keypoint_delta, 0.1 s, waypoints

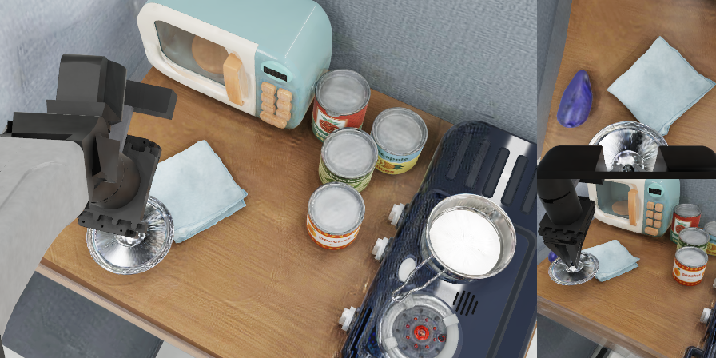R -160 705 256, 7 96 26, 97 -1 -24, 11. Camera 769, 0 91 41, 100 0 0

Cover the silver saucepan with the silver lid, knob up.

R503487496505499498484500504
